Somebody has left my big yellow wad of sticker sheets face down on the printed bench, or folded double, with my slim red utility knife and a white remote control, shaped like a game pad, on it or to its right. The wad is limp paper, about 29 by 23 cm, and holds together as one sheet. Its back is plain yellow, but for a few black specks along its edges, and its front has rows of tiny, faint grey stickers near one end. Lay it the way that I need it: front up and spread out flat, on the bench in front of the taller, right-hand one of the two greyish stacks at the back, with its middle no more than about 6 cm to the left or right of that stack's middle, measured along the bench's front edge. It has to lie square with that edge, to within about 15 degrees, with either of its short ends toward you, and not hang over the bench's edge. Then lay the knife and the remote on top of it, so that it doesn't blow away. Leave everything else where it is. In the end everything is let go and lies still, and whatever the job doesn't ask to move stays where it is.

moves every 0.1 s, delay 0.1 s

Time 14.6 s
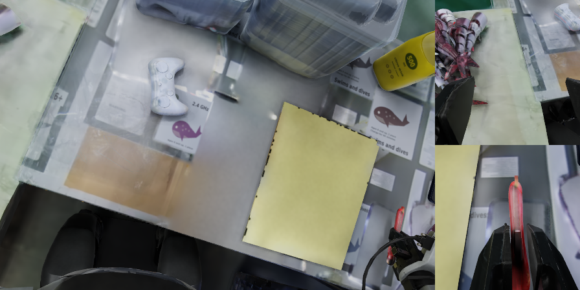C573 R636665241525571566593502464014e585619195 L443628269542559569588494453080e427623206

R511533480499506500490
R504532487496501500490
R501526486494500500490
R499516488494500500523
R498510491495500501524
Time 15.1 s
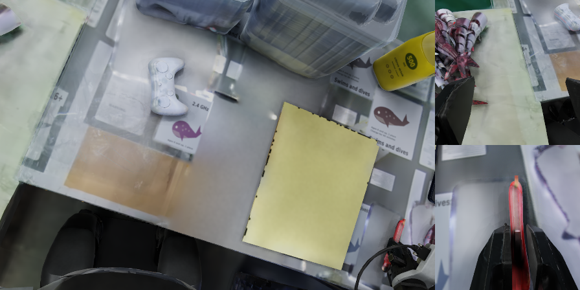C573 R641673237531569566589503455016e585625198 L443628269542559569588494453080e427623206

R498506493496500501518
R498505494496499501500
R499504494497499500500
R498505493496500500500
R499503496
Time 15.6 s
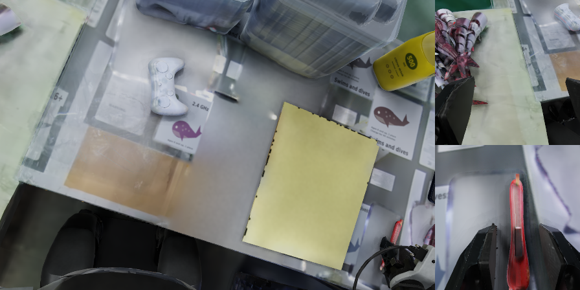C573 R641675236530570564589502455036e585626199 L443628269542559569588494453080e427623206

R499502498
hold
hold
hold
hold
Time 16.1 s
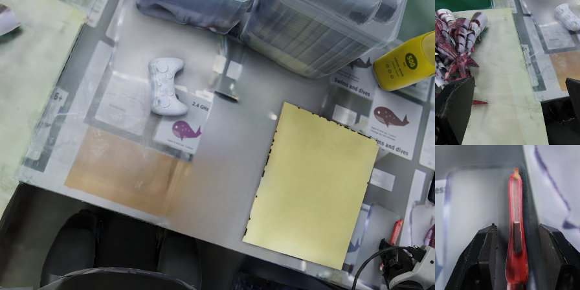C573 R641675235530571563589501455036e584625197 L443628269542559569588494453080e427623206

R499481500
R499462501
R490463512508497498500
R482474525517494497500
R472490533522493494508
R467498538523493491508
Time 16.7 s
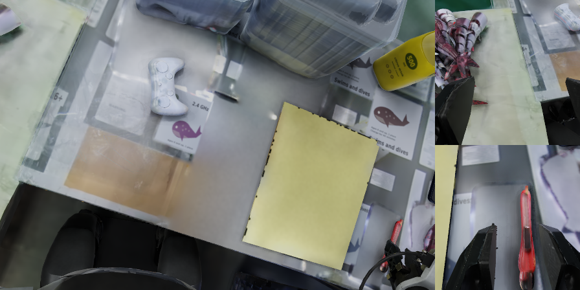C573 R636666237529566569591503458038e582621190 L443628269542559569588494453080e427623206

R462501541521495489505
R462499542517497489500
R474496529510498492500
R489494515505498495500
R499495504501499497500
